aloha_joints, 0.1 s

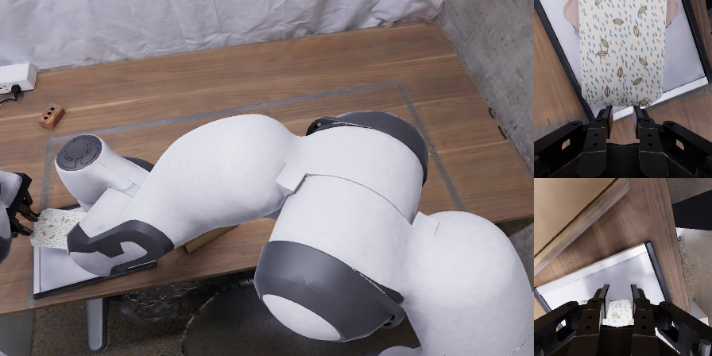R joints 47 32 4 -108 -1 144 115, 408 258 86, 2 7 -100, -95 32 1, 24. L joints 15 19 12 -128 -12 143 99, 478 482 86, -2 -8 -100, -95 31 0, 24. Camera 32 27 897, 48 -10 -87, -21 -98 0
[0.259, 0.335, 0.210, -2.237, -0.212, 2.500, 1.732, 0.28, 0.820, 0.557, 0.078, -1.884, -0.020, 2.505, 2.000, 0.28]

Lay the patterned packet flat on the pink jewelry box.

[0.270, 0.350, 0.208, -2.211, -0.218, 2.476, 1.744, 0.29, 0.812, 0.534, 0.082, -1.923, -0.013, 2.536, 1.997, 0.28]
